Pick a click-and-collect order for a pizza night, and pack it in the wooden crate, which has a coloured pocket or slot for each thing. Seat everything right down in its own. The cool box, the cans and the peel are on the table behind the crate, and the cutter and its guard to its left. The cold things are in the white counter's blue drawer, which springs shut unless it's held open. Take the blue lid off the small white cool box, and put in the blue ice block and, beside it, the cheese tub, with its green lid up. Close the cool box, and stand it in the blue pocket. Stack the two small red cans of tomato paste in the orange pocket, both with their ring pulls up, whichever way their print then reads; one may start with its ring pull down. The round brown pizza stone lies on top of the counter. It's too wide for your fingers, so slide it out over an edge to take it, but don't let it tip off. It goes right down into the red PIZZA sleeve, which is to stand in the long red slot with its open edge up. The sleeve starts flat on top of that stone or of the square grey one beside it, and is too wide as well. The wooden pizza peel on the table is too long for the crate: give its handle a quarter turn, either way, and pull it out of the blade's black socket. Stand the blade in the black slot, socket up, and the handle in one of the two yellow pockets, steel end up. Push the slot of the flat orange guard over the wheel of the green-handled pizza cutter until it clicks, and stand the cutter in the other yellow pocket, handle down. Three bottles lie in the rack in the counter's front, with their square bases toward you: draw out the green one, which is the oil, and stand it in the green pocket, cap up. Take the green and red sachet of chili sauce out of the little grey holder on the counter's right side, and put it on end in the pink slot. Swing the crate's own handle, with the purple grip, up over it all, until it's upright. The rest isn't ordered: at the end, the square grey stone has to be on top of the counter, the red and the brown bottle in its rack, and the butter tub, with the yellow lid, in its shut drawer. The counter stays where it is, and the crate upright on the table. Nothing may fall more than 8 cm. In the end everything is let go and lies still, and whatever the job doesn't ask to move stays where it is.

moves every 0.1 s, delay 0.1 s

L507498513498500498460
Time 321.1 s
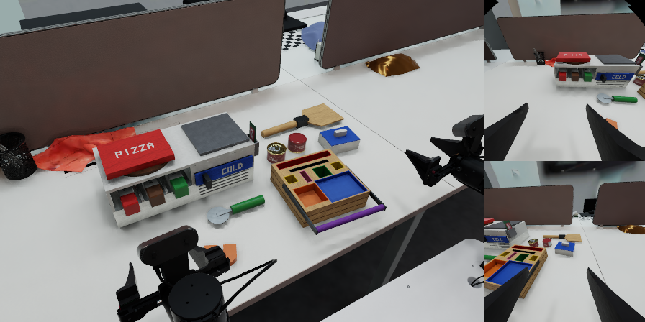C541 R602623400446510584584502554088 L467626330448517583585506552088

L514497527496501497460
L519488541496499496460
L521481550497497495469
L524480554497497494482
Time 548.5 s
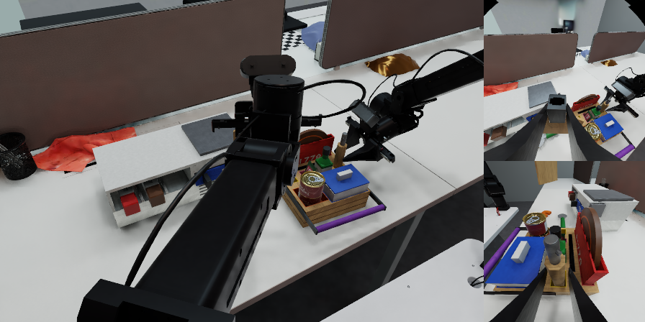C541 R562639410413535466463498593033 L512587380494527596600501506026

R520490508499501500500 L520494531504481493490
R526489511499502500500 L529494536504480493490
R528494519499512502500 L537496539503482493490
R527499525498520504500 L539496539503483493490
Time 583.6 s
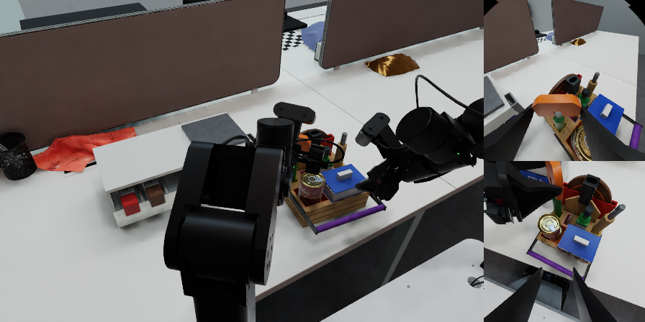C541 R564625372454577545568498573045 L532622398535534587592502462069

L499508499
L500510498
L500508498
L500508498
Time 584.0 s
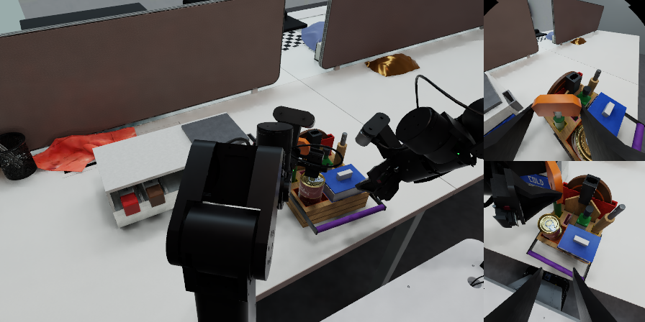C541 R564625372454577545568498573045 L532625398535534587592502462069

L500509499
L500511499
L500508498
L500507498
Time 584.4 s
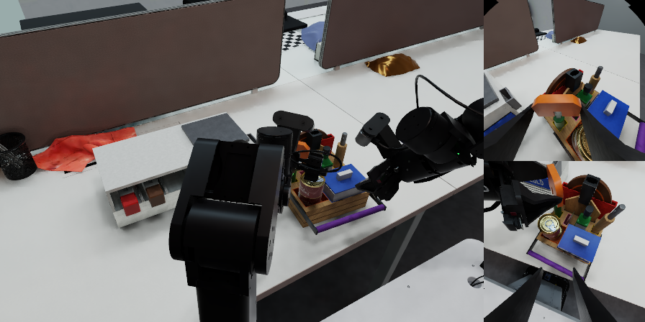C541 R564625372454577545568498573045 L532627398535534587593502462069

L500509499
L500511498
L500509498
L500504498
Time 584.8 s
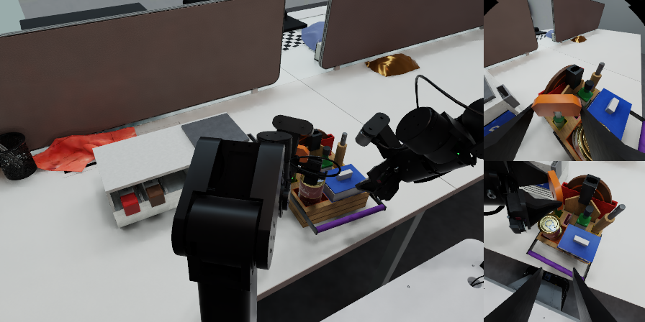C541 R564625372454577545568498573045 L532629398535534587593502462069

L499504498
L499504498
L500504498
L500504498
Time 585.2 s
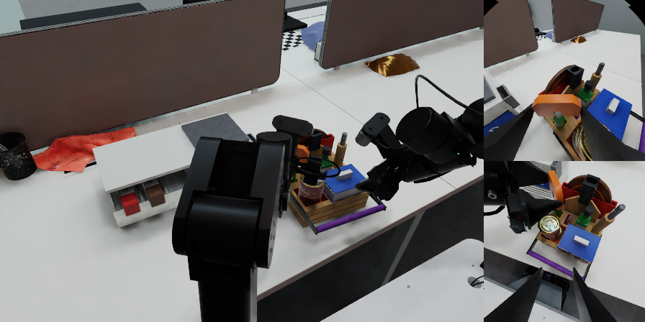C541 R564625372454577545568498573045 L532629398535533587592502462069

L500504498
L500503499
L500502499
L500502499
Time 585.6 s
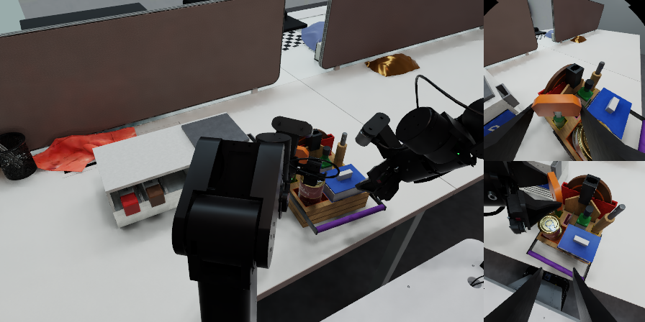C541 R564625372454577545568498573045 L532629398536534587592501462069

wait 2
R500500500500500500488 L500501500500500500514
R500500500500500500488 L500502500500500500514
R500500500500500500494 L500501500500500500512
hold
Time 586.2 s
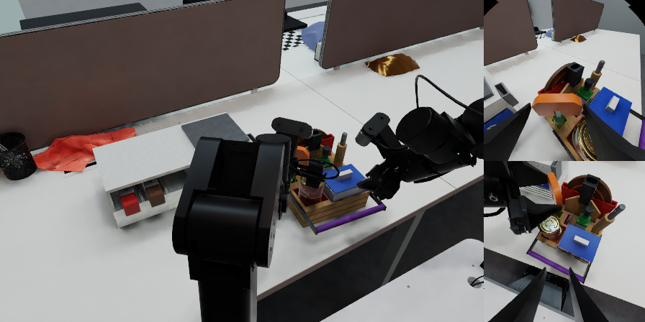C541 R564625372454577545568498573034 L532630398536534587592501462081

hold
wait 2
R501506497506494493500 L497494493
R502511495513488486500 L494490486
R505519491521480476500 L485485473498498500500
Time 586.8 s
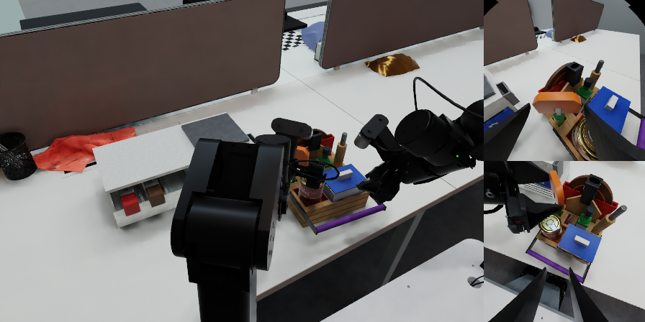C541 R564626372456577546564492576034 L532629396536534587592501462082

R507523490527475470500 L477484463496497501500
R507525489530472468500 L468486457495494501500
R507523490530471468500 L463490454494493502500
R506522491530472468500 L461493453492492502500
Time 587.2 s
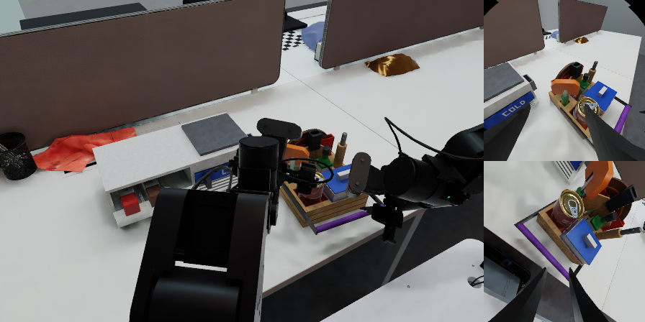C541 R566635367467574558526448581034 L522621382531535588594501467082

R505522492530472468500 L461493452492492502500
R499523504522480477500 L462494451491492502500
R493523517513488487500 L463495451491492502500
R489519522507495495500 L463496451491493502500
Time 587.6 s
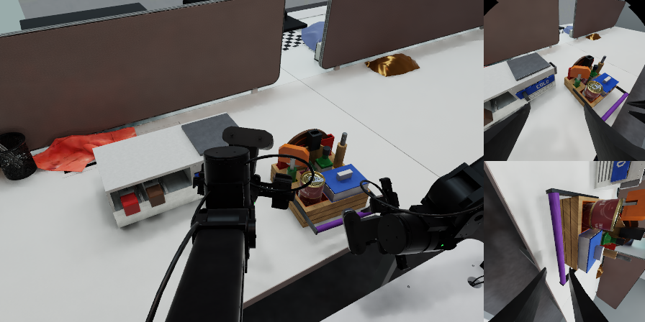C541 R567645366471565570479424562034 L505614364519541589598501479082

R489516521503497499500 L463497450491493502500
R493508513 L480500469493497502500
R496503504 L497502488495501501500
R498501499 L502503498497502500500
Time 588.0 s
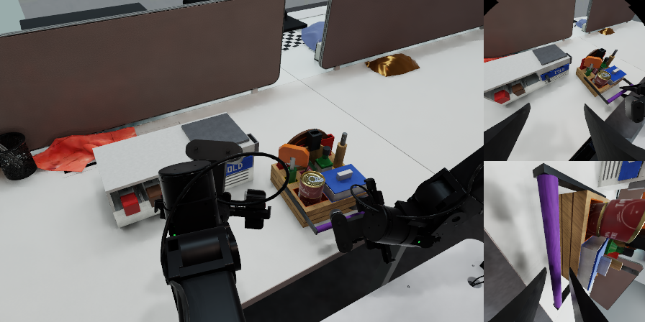C541 R564650373470562572476422558034 L494612350510548587599501488082

R500502499 L501502499
R500502499
R500502499
hold
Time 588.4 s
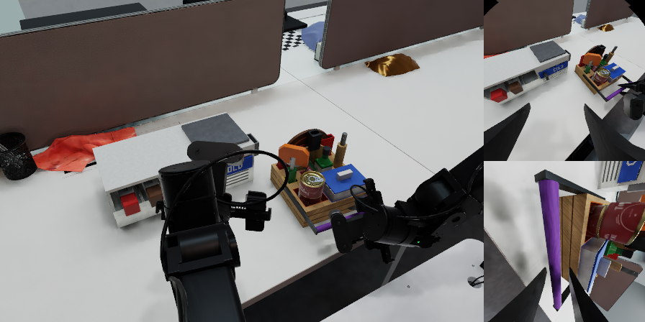C541 R564650372470563572476422558034 L494612350511549586599501487082

hold
hold
hold
R500500500500501500481
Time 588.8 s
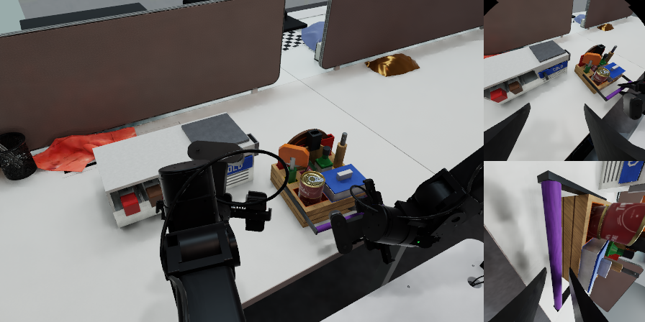C541 R564650372470563572475422558034 L494612350511550586599501487082

R500500499500501500481
R500495500499501499491
R500490500498500499500
R500481501495500498500
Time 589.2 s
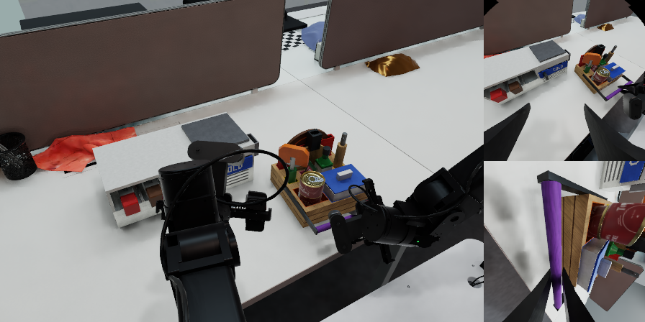C541 R564649372471565571474424559015 L494612350511550586599501487082

R499474504494500498500
R498466509493500497500
R497462512492500496500
R495460518491500495500
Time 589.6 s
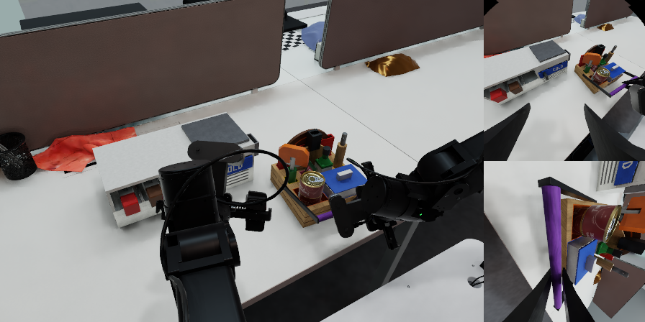C541 R562640373473572564472431567016 L494612350511550586599501487082

R495463521490500494500
R494467525489499493500
R493471526489499493500
R492477528489499493500
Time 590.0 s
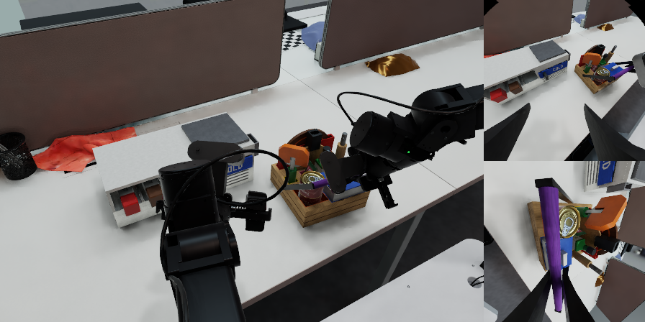C541 R559626382478582553470443576016 L494612350511550586599501487082

R491480529489498493500
R491486527490498494500
R493491523492498495500
R495494516494498496500
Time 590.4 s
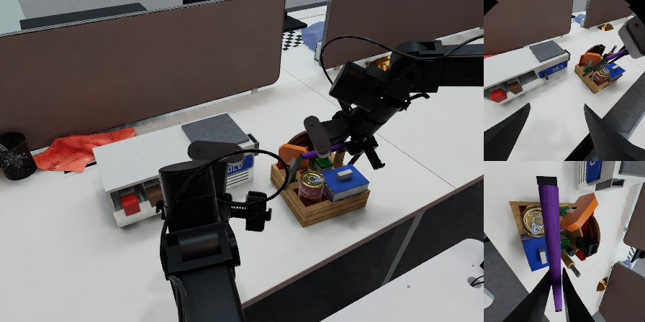C541 R554618395484590540466457583016 L494612350511550586599501487082

R496496513495499497500
R497497511496499498500
R497497510496499499500
R497498509497500499500
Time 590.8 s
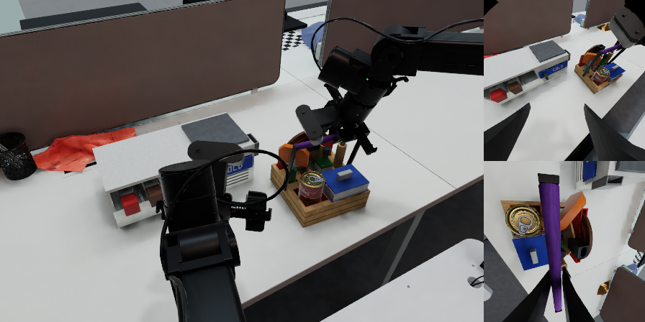C541 R552617399486592535465462585016 L494612350511550586599501487082

R499499506
R499499505498500499500
R498498505
R497498507498499499500
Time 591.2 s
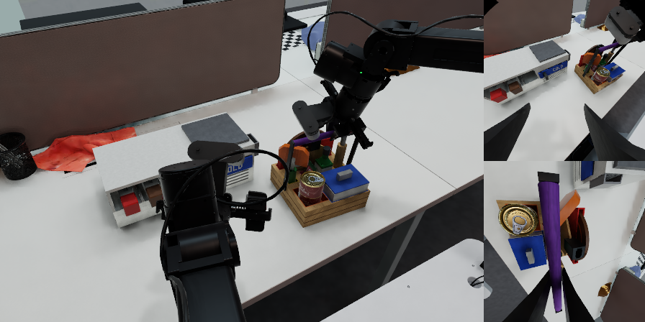C541 R551617402487594533464465587016 L494612350511550586599501487082

R498498505
R499499503
R500499502499500500500
R500499502
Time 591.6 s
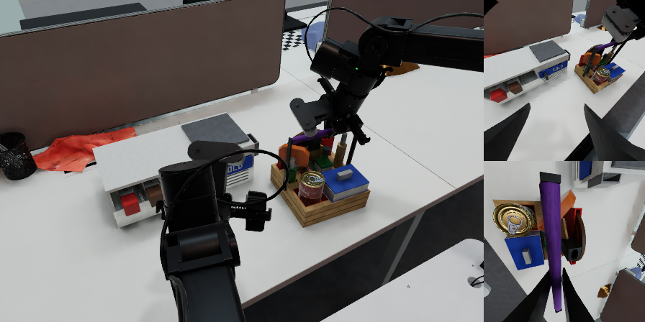C541 R551617403488594531464466587016 L494612350511550586599501487082

hold
hold
hold
R500499500499500500540
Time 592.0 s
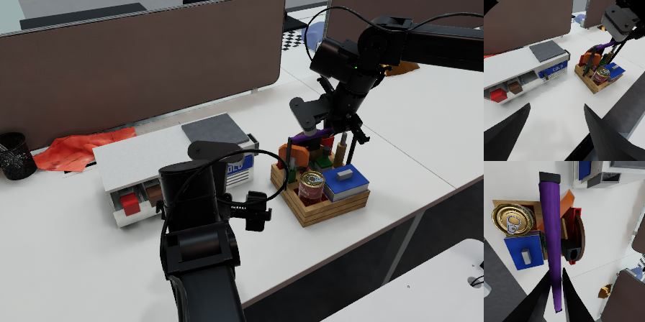C541 R551617403488594531464467587016 L494612350511550586599501487082

R500499500499500500540
R500500499499500500540
R500501498500500500537
R500501499500500500525
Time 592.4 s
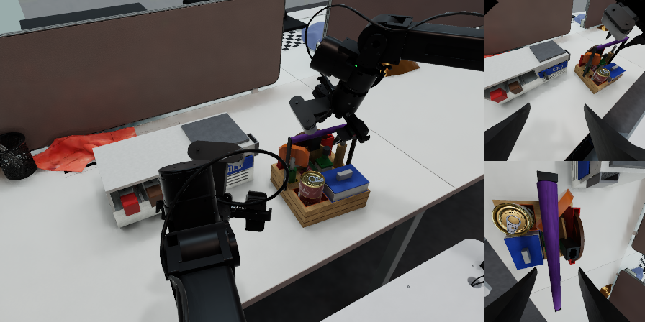C541 R551617404488594531464467587077 L494612350511550586599501487082

R500500500500500500509
hold
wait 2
R500492498
R502485496
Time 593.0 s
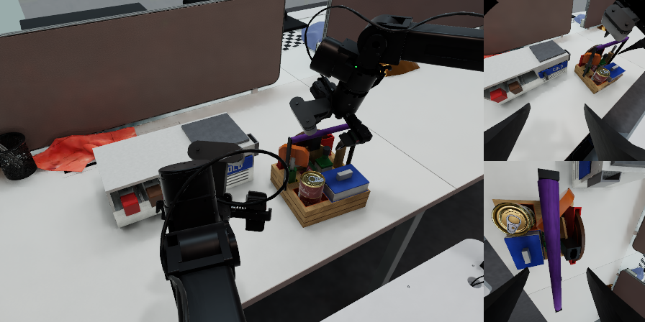C541 R551616404487594531464467587086 L494612350511550586599501487082

R511478489501503503500
R519474484502506506500
R531471481506512513500
R538475480508517518500
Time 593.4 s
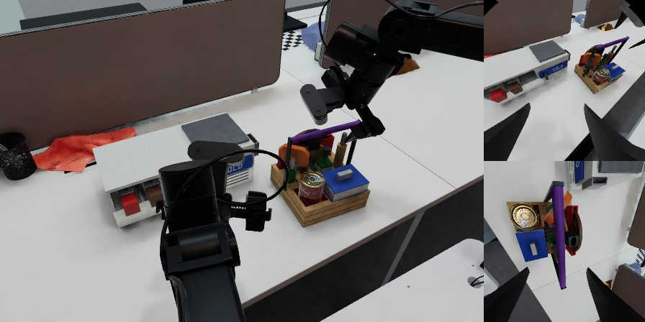C541 R558607398482592534472462588086 L494612350511550586599501487082

R539476481509520521500
R537476482509520522500
R522486491506514514500
R506495499502507506500
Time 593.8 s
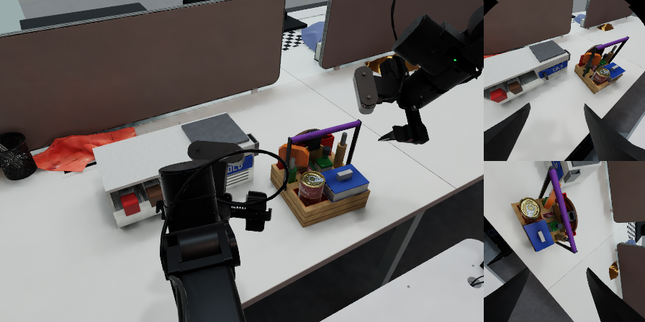C541 R571599391470583548499450586086 L494612350511550586599501487082

R498502502500503502500
R499501502
R498500502
R498500501
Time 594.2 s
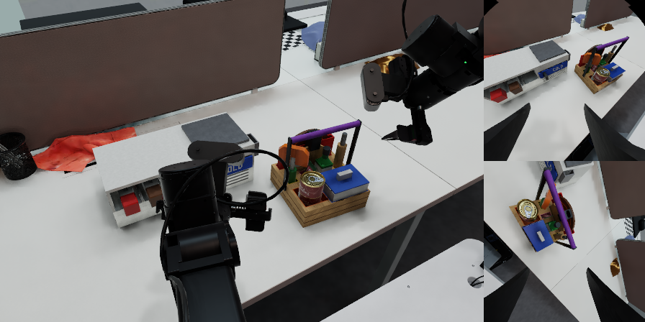C541 R572598390470582549503449586086 L494612350511550586599501487082

R499500501
hold
hold
hold
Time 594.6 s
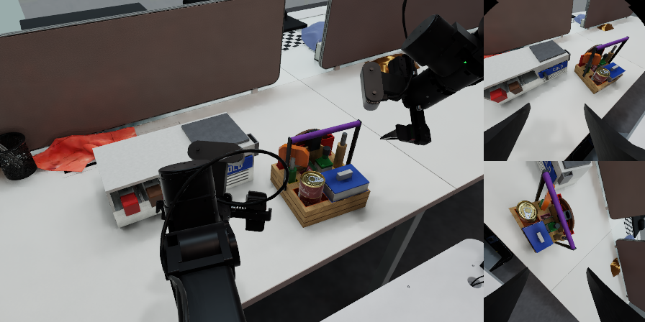C541 R571598390469581549504449586086 L494612350511550586599501487082

hold
hold
hold
hold
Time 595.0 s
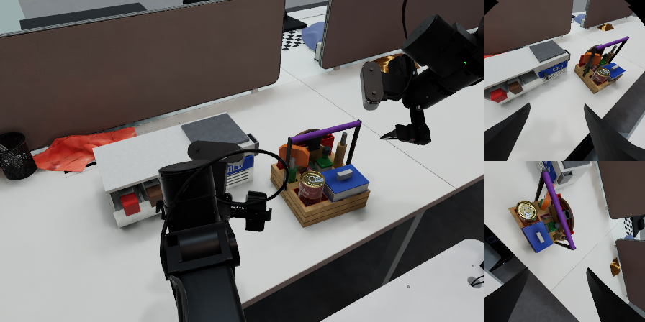C541 R571598391469581550504449586086 L494612350511550586599501487082

hold
hold
hold
hold
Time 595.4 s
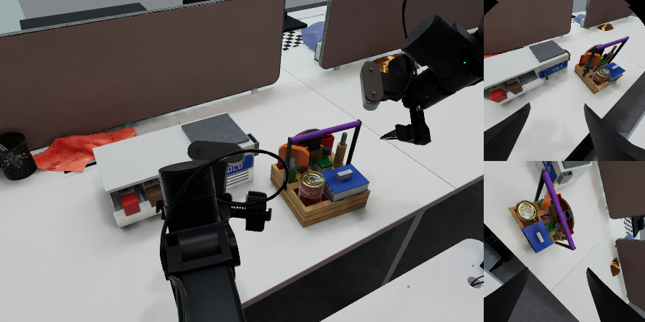C541 R571598391469581550504449586086 L494612350511550586599501487082

hold
hold
hold
hold
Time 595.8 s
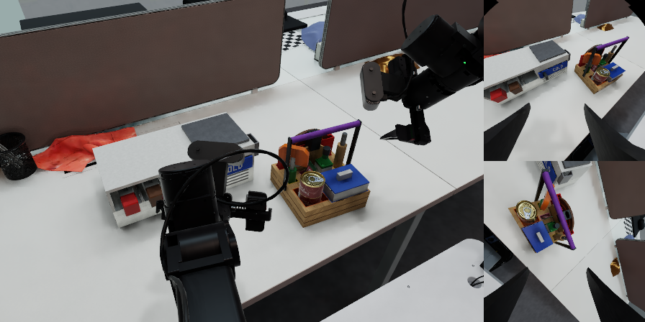C541 R571598391469581550504449586086 L494612350511550586599501487082

done
